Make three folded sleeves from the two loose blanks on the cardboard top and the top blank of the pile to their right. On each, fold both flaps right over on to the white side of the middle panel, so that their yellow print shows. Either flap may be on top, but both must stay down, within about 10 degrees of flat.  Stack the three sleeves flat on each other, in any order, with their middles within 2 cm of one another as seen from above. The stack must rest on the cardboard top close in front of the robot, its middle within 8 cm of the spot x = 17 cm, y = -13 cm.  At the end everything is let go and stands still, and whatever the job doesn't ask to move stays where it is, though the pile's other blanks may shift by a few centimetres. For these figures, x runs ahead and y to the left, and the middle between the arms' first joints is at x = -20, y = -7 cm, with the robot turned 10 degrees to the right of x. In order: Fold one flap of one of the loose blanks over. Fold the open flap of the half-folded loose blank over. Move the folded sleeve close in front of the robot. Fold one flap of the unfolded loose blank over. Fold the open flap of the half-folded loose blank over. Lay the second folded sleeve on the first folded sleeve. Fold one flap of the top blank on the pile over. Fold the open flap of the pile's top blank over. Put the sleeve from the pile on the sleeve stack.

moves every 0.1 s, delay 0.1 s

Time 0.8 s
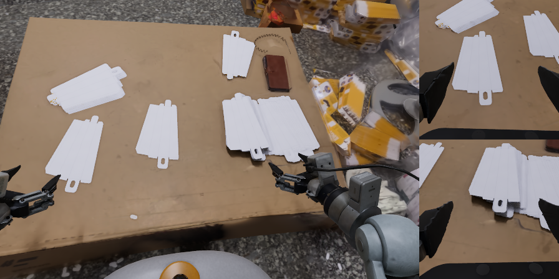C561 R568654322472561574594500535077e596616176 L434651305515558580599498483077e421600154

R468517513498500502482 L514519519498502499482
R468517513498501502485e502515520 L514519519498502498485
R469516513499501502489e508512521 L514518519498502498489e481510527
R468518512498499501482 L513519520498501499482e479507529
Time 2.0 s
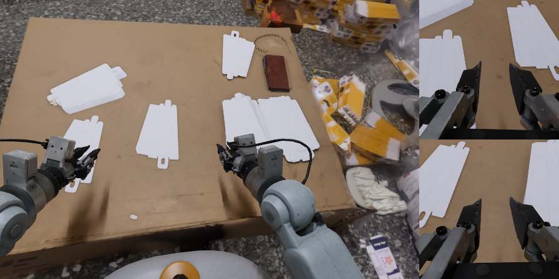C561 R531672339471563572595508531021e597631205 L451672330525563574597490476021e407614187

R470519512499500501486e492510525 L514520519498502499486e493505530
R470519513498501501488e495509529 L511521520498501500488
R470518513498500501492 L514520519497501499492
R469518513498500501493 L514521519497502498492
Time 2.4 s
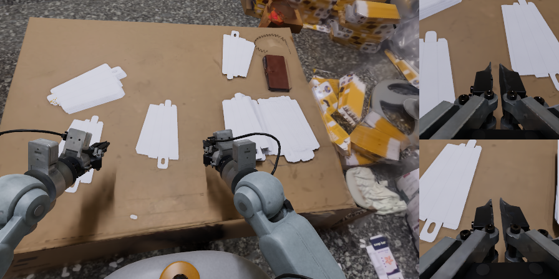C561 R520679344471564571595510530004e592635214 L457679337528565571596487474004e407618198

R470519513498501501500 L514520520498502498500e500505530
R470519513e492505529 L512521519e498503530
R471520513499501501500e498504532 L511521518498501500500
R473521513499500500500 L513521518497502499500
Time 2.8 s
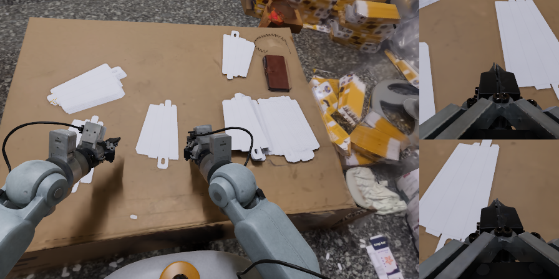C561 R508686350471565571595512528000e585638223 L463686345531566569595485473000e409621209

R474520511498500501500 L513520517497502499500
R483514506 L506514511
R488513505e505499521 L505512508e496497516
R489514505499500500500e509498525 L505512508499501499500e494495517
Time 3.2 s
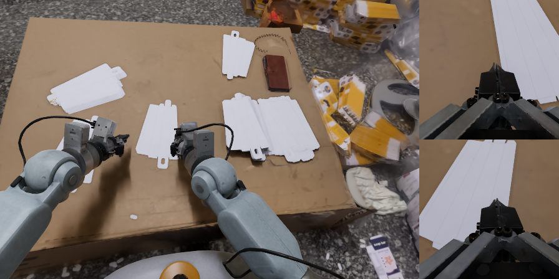C561 R499691353470565569595515527000e581639231 L468692351533567567594482471000e412624216

R490513505 L504511508
R492511504500500500500 L502510506
R493510502e505498516 L505508504
R494508502e509496520 L503507504499501500500e496496511
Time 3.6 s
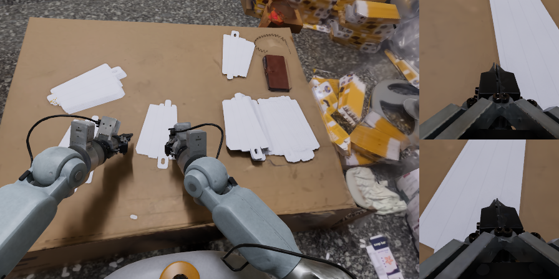C561 R496695355469565569595516527000e583639237 L469696353534567566594482471000e411623221

R497506503500500499500 L503505504e494494512
R496506502 L500504504
R496506501e505497514 L501505502
R495505501e507496516 L502506502
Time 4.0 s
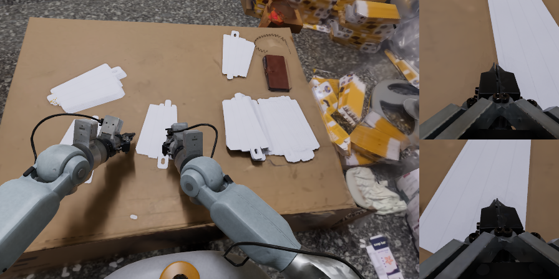C561 R494697355470566569595516526000e584638242 L470697354534568565594481470000e410622224

R498504502 L502504503499500499500
R499503501 L501502502e496496507
R500502500 Le495495505
L498501500
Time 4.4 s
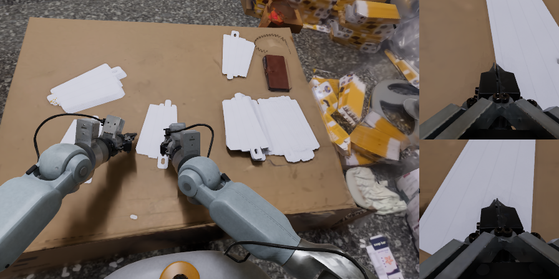C561 R493698356470566569595515527000e585637245 L471698355535568565593480470000e410622225

L498502500
L498501500
hold
hold
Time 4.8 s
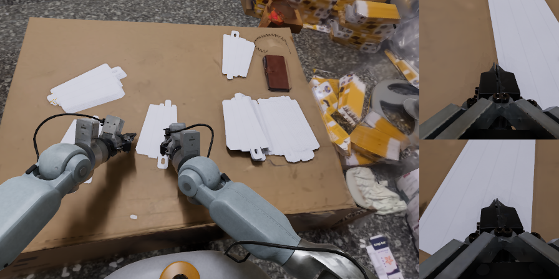C561 R493698356470566569595515527000e585637245 L470698355535568565593480470000e410621226

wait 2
R501507500 L501507501
R501513500 L502515501
R501515499 L502515499
R500512499 L502511499
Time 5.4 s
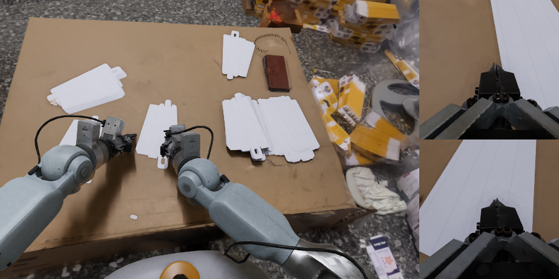C561 R493702356470565569595515527000e585637246 L471702355535568565593480470000e411622227

R501508499e505497509 L504504501
R502507498e508496510 L507503499
R502506497 L508502498
R502506497 L509502497e499498504
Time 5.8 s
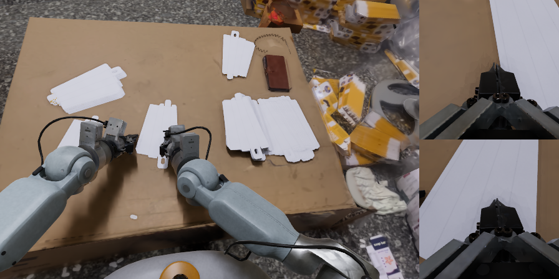C561 R493702357470565570595516527000e586636248 L472702356535567565594480471000e412622227

R503507496 L507498497e496496504
R503507496 L505494497
R503506496e506497507 L507488497
R503506496e507496508 L509485498
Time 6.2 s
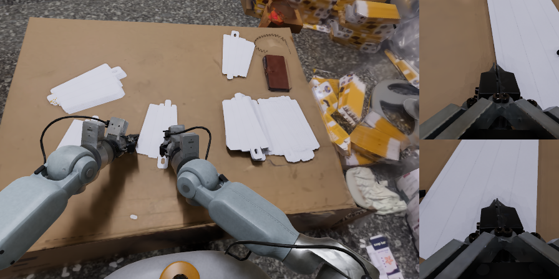C561 R493702357470565570595516526000e587636249 L473700356534568565594481471000e411622228

R502506496 L514484499
R502507496 L517485499
R503507496 L522487499e499498506
R503506496 L526490499e501499508
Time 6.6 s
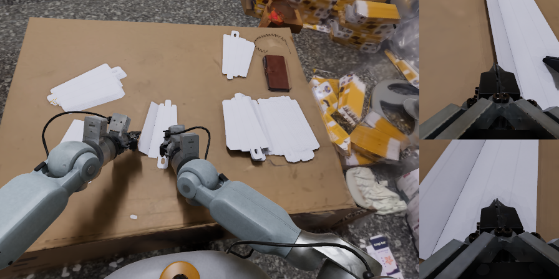C561 R493702357470565570595516527000e588635251 L477695356534568565594480471000e411621229

R503506496e505497506 L522495500
R503507496e506497507 L521499500
R502506496 L520506499
R502506496 L516511500
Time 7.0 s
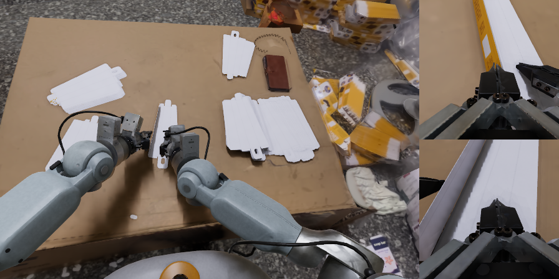C561 R493702357470565570595516527000e589634252 L486694356535568565593480470000e413622231

R503497496 L508517500e504501508
R504487496 L503519500e502499507
R512488499 L498514500
R516493502 L498508499
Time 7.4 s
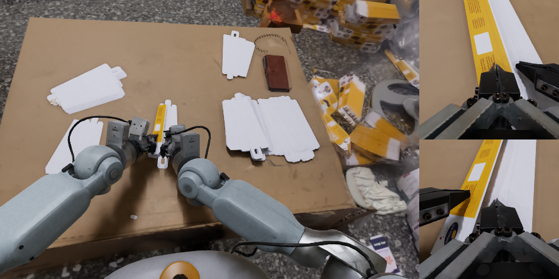C561 R494699356470566569595516527000e591634252 L487701356535568565593480470000e414623233

R520501501 L499503501
R515501499 L499503500
R512499500 L499503500
R510499501 L499503499
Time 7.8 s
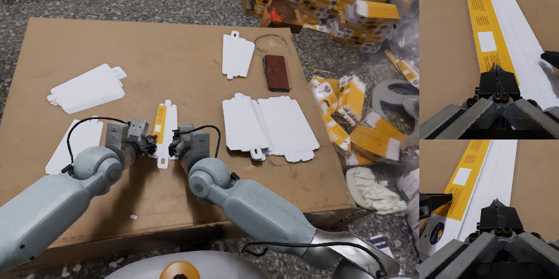C561 R500699356470566569595515527000e596633251 L487701356535568565593480470000e415623233

R508499501 L499503499
R508499501 L499504499
R507499500 L499504499e496496504
R508499501 L498504499e496496504
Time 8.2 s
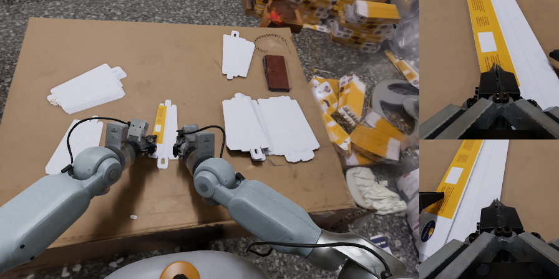C561 R503699356470566569595515527000e598632251 L487701356535567565593480470000e414623234

R507499501 L498505498
R504499501 L498505498
L498504498
L498504498
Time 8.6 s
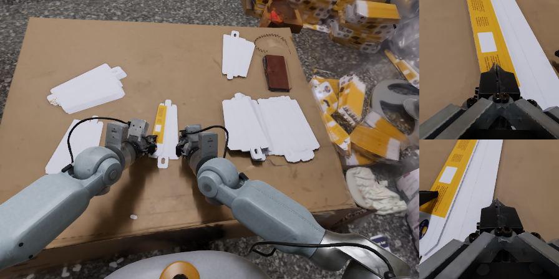C561 R505699357470566569595515527000e599632250 L487701357535567565593480470000e414622234

L498504498
L498504498
L498504498
L498504498
L498505498
L498505498
R501506500 L498504498
R501512501 L498504498
R501515500 L498504498
R498513499 L498504498
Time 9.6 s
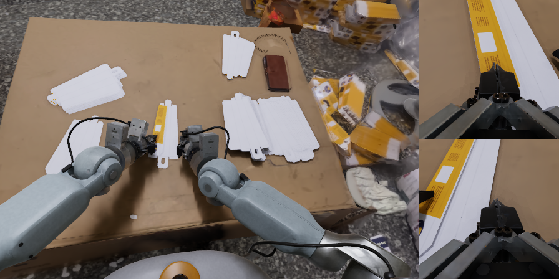C561 R505702357470566569595515527000e598632250 L487701357535567565593480470000e414622234

R495506499 L498504498
R494504498 L498504498
R492504497 L498504498
R492504497 L498504498
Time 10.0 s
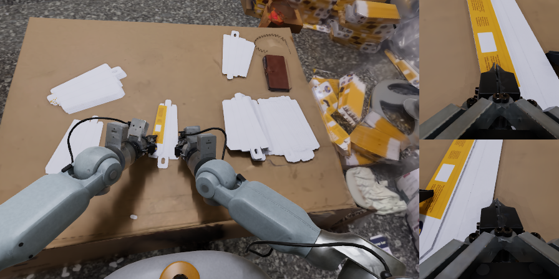C561 R503702358470565570595515526000e597632251 L487701357535567565593480470000e414622234

R494500496 L498505498
R495496495 L498504498
R494493495 L499504497
R493491496 L499504497
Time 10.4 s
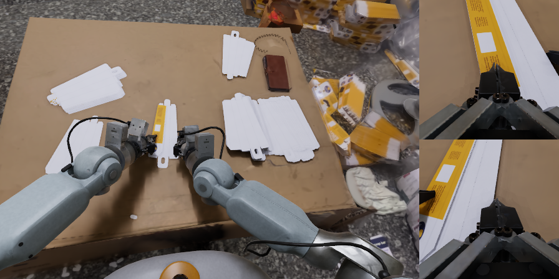C561 R503701358471565570595514526000e596633251 L487701357535567565593480470000e413622235

R490491497 L499504498e497497503
R488492497 L499504498e497497503
R486493497 L499504497
R485494497 L499504497
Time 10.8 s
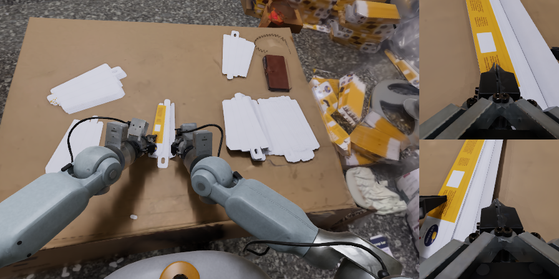C561 R500698357470566569595515526000e595633251 L487701357535567565593480470000e413621235

R486498498 L499504497
R485501498 L499504497
R488505499 L499504497
R490507499 L499504497
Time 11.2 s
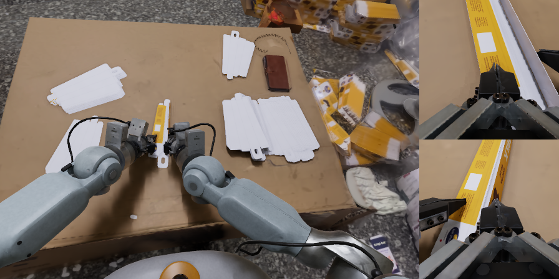C561 R495698356470566569595516527000e592634252 L487701357535567565593480470000e413621235

R494510500 L499495497
R496513499 L499486497
R499511499 L489478496
R498508499 L481472496
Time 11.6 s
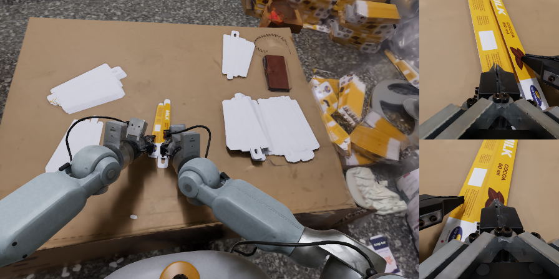C561 R493701356470566569595515527000e590634252 L485697355535568564593480470000e410619234

R498505500 L475474495501501500500
R499505499 L476480493
R500504498 L472486492501502499500
R500504498e503497507 L470490492e478479490
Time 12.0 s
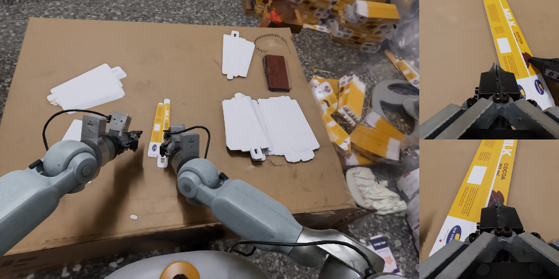C561 R493701357470565570595516527000e589634253 L473690352536568564593481468000e401612229

R500498498e505496508 L468491493
R500491498 L469493492500502500500
R499487498 L470495491
R497488501499502499520 L467496492
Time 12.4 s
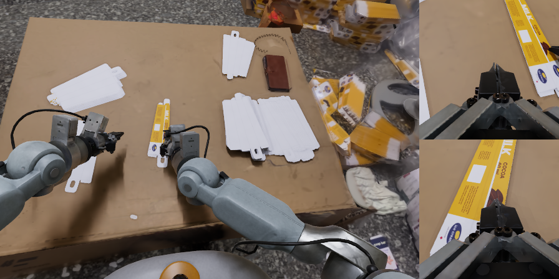C561 R493699356470566569595515527000e590634254 L459687349537568564592481467000e393604225

R498492503498505498520 L466498492500501500500
R494493504498505498518 L466499492
R494494503498505497527 L465500493
R496496504498505497522 L465501491500501500500
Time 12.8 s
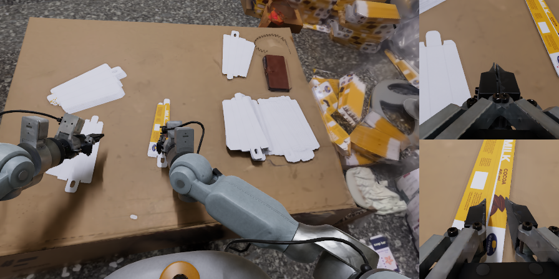C561 R492697357478569569597511519025e586634256 L446687345538568563592481466000e388598221

R496496503498505497515e488498513 L465501492
R498496504498505497525e489497515 L464502492e495493488
R495495504498505497522 L465503492500501500500e497495489
R495497502498505497516 L465504492
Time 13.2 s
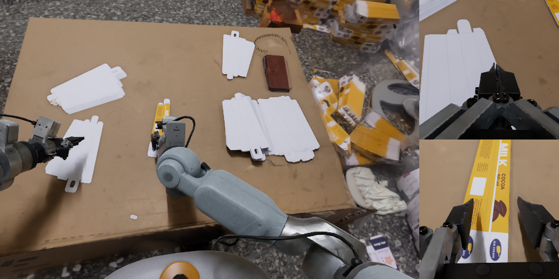C561 R492696358487572568599508511056e580634259 L433688342539568562591480464000e386593217

R495496503498505497515e486497514 L463506493
R498497504498505496511e488495517 L465509492500501500500
R496495505499504496508 L468510492
R495497501 L477507495
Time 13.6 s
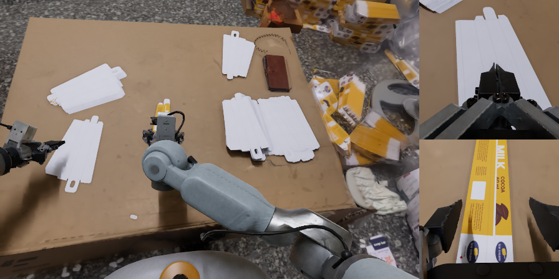C561 R491695359495575566600503504070e574633263 L419690339540568562591480463000e385591215

R497499501499502499500 L485508496
R500499502499503498500e497494514 L489511496
R498498502499502498500e497493517 L489513496
R498496504500501498500 L492510497500501500500
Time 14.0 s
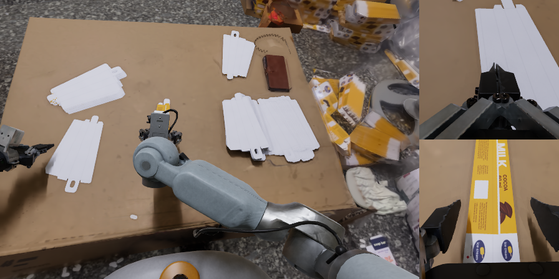C561 R489694359498576565600501501071e571632266 L414694337539568562591481464000e385592215

L493508498
R498499500499501499500 L495506499
R499498501e499495511 L497505500
R498498501e501494513 L497504499
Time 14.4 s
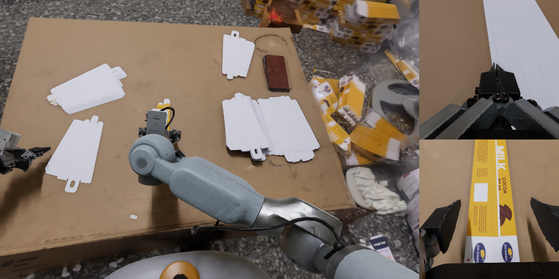C561 R489695359500577564600500499071e570631268 L411697337540568562591481463000e385593216

R501498503501501499500 L497504499
R501499501 L497504499
L499504500
Re500495510
